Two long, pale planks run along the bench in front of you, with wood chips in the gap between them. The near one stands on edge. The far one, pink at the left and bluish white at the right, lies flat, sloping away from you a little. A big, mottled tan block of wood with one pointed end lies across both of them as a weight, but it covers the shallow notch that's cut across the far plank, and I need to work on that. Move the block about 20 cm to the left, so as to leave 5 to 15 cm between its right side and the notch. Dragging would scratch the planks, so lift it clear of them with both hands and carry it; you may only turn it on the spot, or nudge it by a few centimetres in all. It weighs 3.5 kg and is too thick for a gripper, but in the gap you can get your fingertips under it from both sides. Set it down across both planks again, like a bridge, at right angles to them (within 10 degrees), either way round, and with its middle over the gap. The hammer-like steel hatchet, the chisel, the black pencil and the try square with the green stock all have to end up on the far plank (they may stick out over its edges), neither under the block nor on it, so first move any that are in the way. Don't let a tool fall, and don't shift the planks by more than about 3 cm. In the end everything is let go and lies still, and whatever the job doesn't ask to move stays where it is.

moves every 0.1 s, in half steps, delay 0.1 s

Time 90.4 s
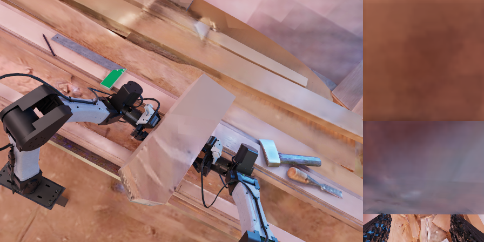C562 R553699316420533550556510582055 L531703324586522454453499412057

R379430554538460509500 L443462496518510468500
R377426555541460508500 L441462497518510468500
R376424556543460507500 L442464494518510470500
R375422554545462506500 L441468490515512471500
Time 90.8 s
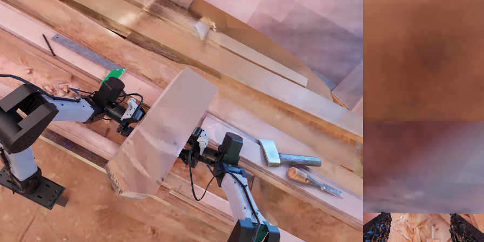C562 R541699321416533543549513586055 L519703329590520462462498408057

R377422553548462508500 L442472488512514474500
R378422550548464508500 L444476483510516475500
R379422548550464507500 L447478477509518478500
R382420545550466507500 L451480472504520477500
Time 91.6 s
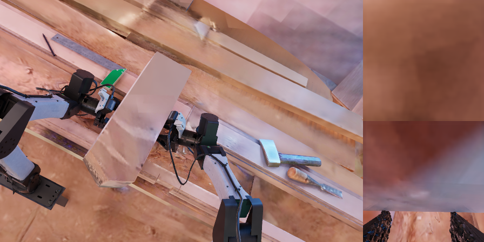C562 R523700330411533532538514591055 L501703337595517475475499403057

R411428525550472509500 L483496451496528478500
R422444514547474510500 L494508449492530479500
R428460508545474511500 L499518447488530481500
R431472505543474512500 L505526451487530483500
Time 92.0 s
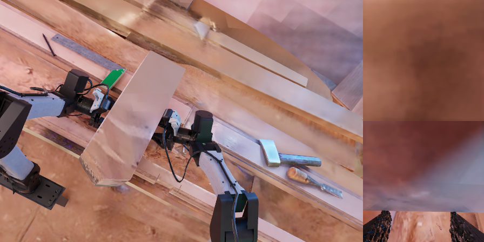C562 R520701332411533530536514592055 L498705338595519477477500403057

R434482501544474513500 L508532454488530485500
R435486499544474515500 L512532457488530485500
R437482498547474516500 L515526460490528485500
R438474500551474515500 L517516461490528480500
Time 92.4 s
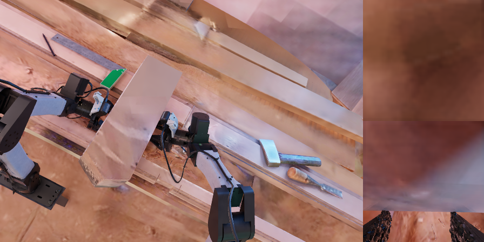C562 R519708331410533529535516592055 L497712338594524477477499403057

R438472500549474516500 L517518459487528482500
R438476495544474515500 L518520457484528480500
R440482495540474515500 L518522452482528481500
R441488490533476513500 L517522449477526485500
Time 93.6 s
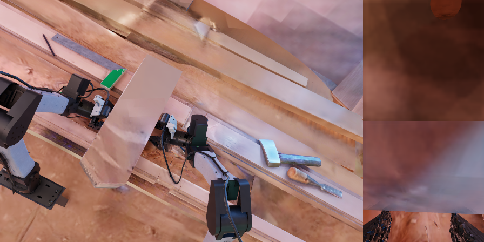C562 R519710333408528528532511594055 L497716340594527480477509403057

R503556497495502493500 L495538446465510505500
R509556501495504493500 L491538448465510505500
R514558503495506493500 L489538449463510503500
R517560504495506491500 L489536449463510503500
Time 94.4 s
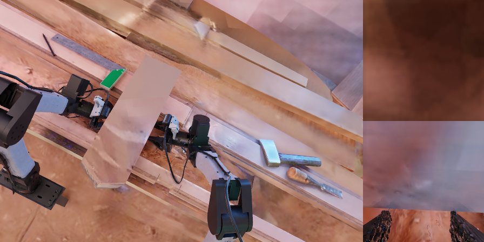C562 R520709332407525526530512595055 L496717340594529481477509403057

R525570516494516485500 L487532449461510500500
R523572517494516483500 L487532447460510500500
R519580516492518479500 L487532449460510500500
R517586517490520478500 L487532449460510500500
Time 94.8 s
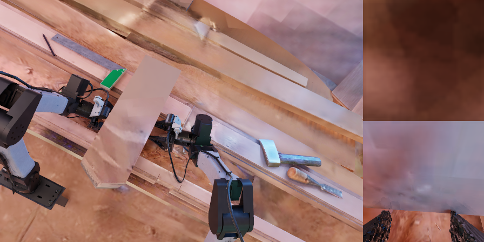C562 R521707332406522525527510596055 L496717340594529481477509403057

R517588517490520478500 L487532449460510500500
R517588517490520478500 L487532449460510500500
R517588517490520478500 L487532449460510500500
R527594503483524479500 L476544460455504506500
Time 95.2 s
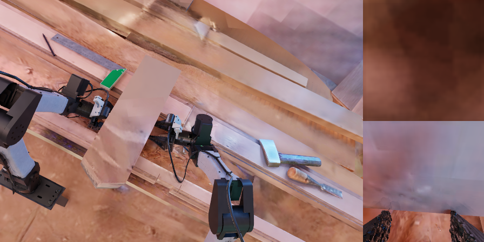C562 R521707332406522525527510596055 L496717340594529480477509403057

R538602488476526477500 L463554471450498510500
R548602469476528477500 L455556487450494510500
R558606450474530476500 L444560500449490511500
R561600458468530472500 L442568500445488512500
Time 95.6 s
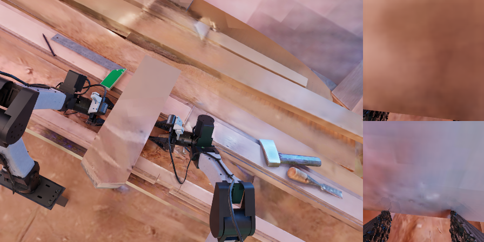C562 R522703328405519524526506596055 L493713347595527485481516403057

R568592476464532467500 L445576495441490514500
R559576493461528464500 L454554496447492524500
R549566501455526461500 L461526500457494533500
R545556500454522458500 L466496494467496542500
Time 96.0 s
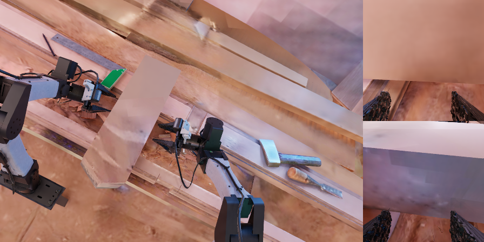C562 R526692327406520526527500596055 L488707358596529493486523404057

R546558491449522455500 L462478484473494549500
R547562476444522453500 L453472466475494552500
R549566466440522450500 L446482452470492556500
R550588462441522452500 L452538446454494549500
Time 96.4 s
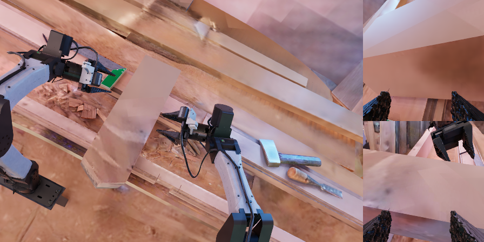C562 R526674326406523525524495597055 L486681363592540506486546412057

R549610465442522454500 L460590445440494540500
R548640473441524456500 L468632450429496533500
R546656485441524458500 L473640457428496529500
R545656494446524458500 L476632460431496526500
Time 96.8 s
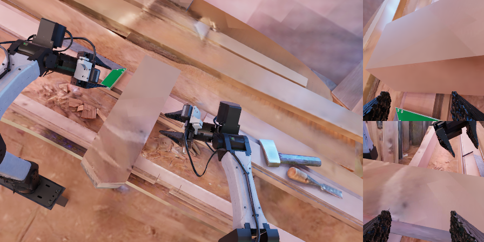C562 R527669322407528523523498597055 L484676361588546509484547413057

R544652498451524461500 L478628464432496524500
R546648502453524460500 L480624465433496521500
R544648503454524462500 L480624465433496521500
R544646503454524462500 L480624465433496521500
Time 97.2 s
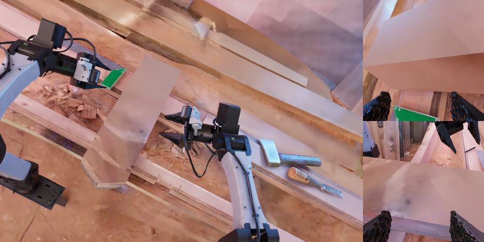C562 R527670322407529523524500597055 L484677361588547509484547413057

R544646503454522462500 L480622465433496521500
R544646503454522462500 L480624465433496521500
R544646503455522461500 L480624465433496521500
R544648503454524462500 L480622465435496520500
R544648503454524462500 L480624465435496520500
R544648503454524462500 L480624465433496521500
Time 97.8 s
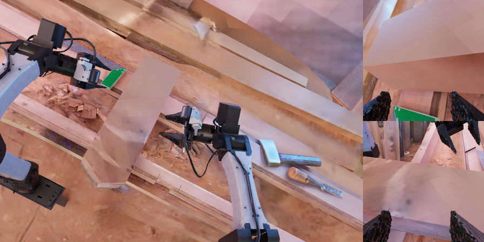C562 R527669322407529523524499597055 L484677361588547509484547413057

R500500500500500500500 L500500500500500500500
hold
R504512505 L499510498
R515566516480514486500 L497554499472500506500
R520616529462520480500 L499602503453500511500
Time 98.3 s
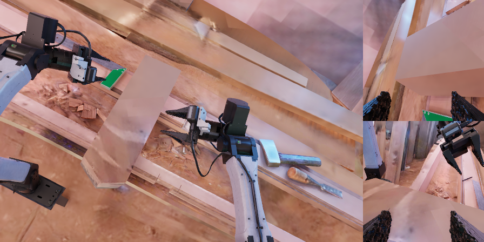C562 R525652317403515518515482597055 L484662361590539518487566426057

R520636537457524476500 L497618503447498513500
R521640539454524475500 L497618503447500513500
R522642541454526475500 L496618501445498514500
R522642541454526475500 L496618501445498512500
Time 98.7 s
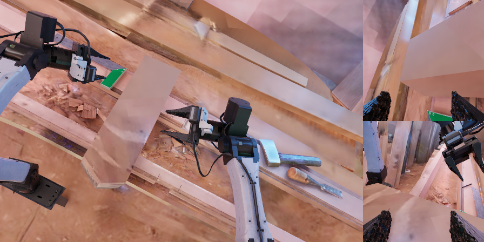C562 R525651317402514517514482597055 L484662361590538519487567427057

R522642541453526473500 L498618501445498512500
R522642541453526473500 L496618501445498514500
R522642541453526473500 L497620499445500512500
R522644541453526473500 L496620500443498513500
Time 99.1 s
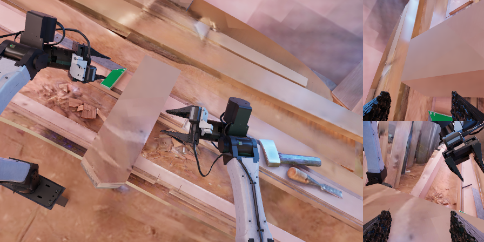C562 R525651317402513517514482597055 L484662361591538519487567427057

R522642541453526473500 L497620499443498513500
R522642541453526473500 L497620499443500513500
R522642541453526473500 L497620499443500513500
R522644541453526473500 L496620500443498513500
R522644541453526473500 L497620499443500513500
R522642541453526473500 L497620499443500513500
R521642539453526473500 L497620499443500513500
R521642539453526473500 L497620499443500513500
R521642539453526473500 L497620499443500513500
R522642541455526472500 L499616496445500514500
R522642541453526473500 L497604493449500513500
R521634539458524473500 L495588487457498510500
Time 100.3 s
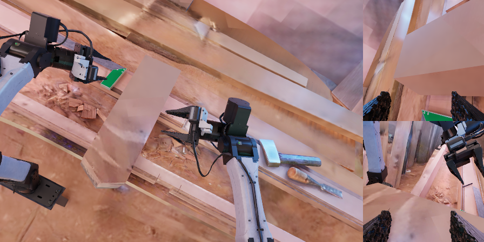C562 R525653318402514517515484598055 L484667363590541516486562423057

R522624535460524474500 L494578485461498510500
R522620535462524474500 L494576485461498510500
R522620535464524473500 L495574487463500510500
R522620535464524473500 L495574487463498510500
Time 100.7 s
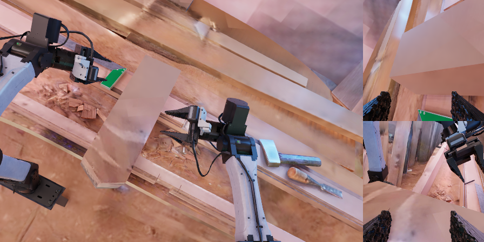C562 R525654318402514517515486598055 L484668363590541516486561422057

R522618535464524473500 L495574487463498510500
R522618535464524473500 L495574487463498510500
R522618535464524473500 L495574487463498510500
R522618535464524473500 L495574487463498510500
R522618535464524473500 L495574487463498510500
R520608531469522473500 L495574487463498510500
R518584525476520477500 L495574487463498510500
R515552518488516479500 L496568489465498509500
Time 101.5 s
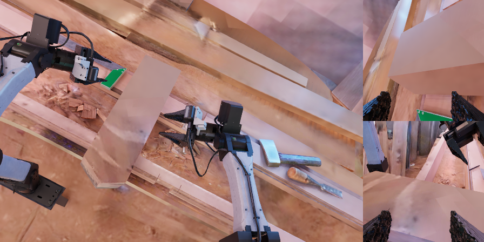C562 R525665320404521518518498598055 L484670362590542514485558420057

R512532515496514482500 L496552489471500507500
R512530515496514482500 L496528489481500505500
R512528515496514482500 L496514491487500505500
R512526515496514482500 L497510493491500504500
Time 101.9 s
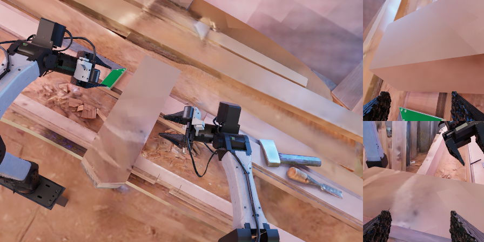C562 R525666320404521518518499598055 L484676362589545510484550415057

R512526515496512484500 L498510494493498503500
R512524515496512484500 L498508494493498503500
R512524515496512484500 L498508494493498503500
R512524515496512484500 L496508495493498503500
R512524515496512484500 L496508495493498503500
R512524515496512484500 L496508495493498503500
R509522514498512484500 L498508494493498503500
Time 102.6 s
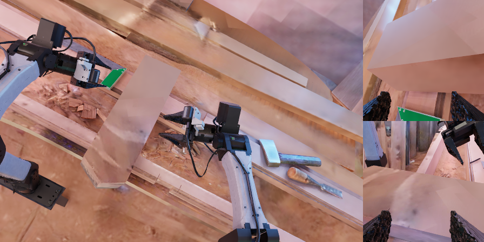C562 R526667320405523519519499598055 L484676362589545510484550415057

R509518512499510487500 L498508494493500503500
R508512510500508489500 L498508494493500503500
R505510509501506491500 L496508495493498503500
R505508507500506494500 L499508496494498502500
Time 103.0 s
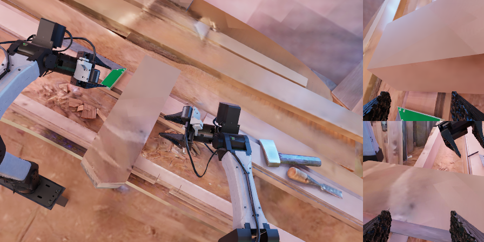C562 R526668321406526521522500598055 L484676362589545510484550415057

R505506507500504494500 L499508496494500502500
R504506505500504494500 L499508496493500503500
R505506507502504495500 L496508495493498503500
R505504507502504495500 L499508496493498503500
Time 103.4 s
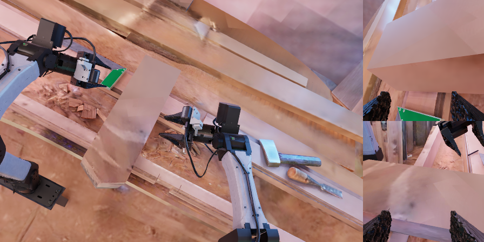C562 R526668321406527521522501598055 L484676362589545510484550415057

R505504507502504495500 L499506496494500502500
R505504509502504495500 L499508496493500503500
R505504509502504495500 L497508497493498503500
R505504507502504495500 L499506496494500502500
R505504507502504495500 L497506497494500502500
R505504507502504495500 L497506497494498502500
R505504507502504495500 L497506497494498502500
R505504507502504495500 L497506499494500502500
R503504507502504495500 L499508496494500502500
R502502506 L499506496494500502500
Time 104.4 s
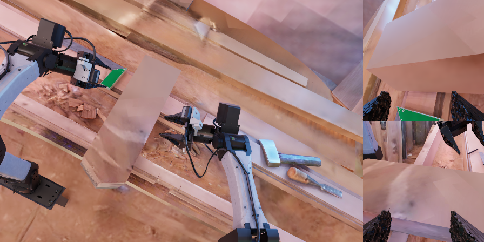C562 R527669321406528521522500597055 L484676361589545510484550415057

R502500506 L497506497494500502500
R501498504 L499506496494500502500
R501498502 L499506496494500502500
R501496502 L497506499
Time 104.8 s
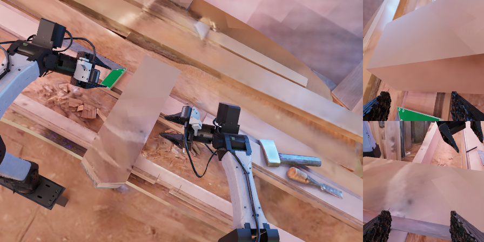C562 R527670321407529522523500597055 L484676361589545510484550415057

R501496502 L499506498
R501496502 L497506499
R501496502 L497506499
R501496502 L497506499
R501496502 L497506499
R501496502 L497506499
R501496502 L497504499
R501496502
R501496502
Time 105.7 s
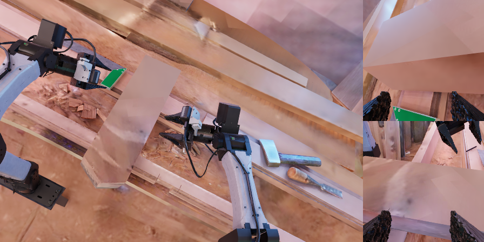C562 R527670321407529522523500597055 L484677361588546508484547413057

R501496502 L499496503
R501496502 L499496503
R501496502 L499496503
R501496502 L499496503
R501496502 L500496504
R501496502 L500496504
L499496503
L499494503
L499494503
L500494504
L500494504
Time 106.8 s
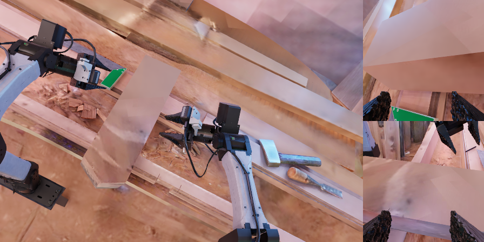C562 R527669322407529523523499597055 L484677361588546508483547413057

L500494504
L500494504
L500494504
L500494504
L500496504
L499496503
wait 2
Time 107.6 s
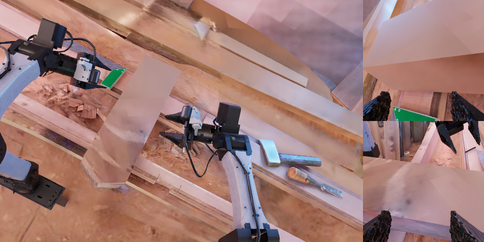C562 R527669322407529523523499597055 L484677361588546508483547413057

hold
hold
hold
hold
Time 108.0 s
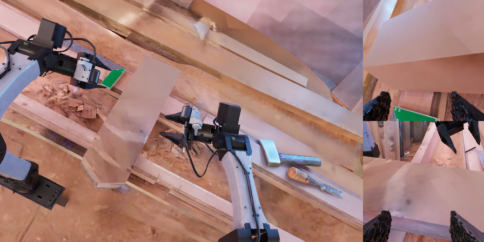C562 R527669322407529523523499597055 L484677361588546508483547413057

hold
hold
hold
hold
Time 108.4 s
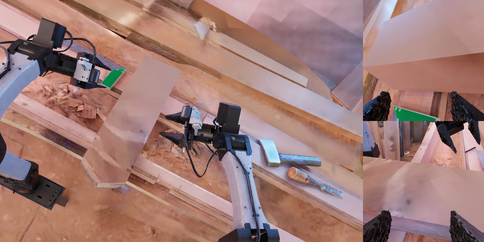C562 R527669322407529523523499597055 L484677361588546508483547413057

hold
hold
hold
hold
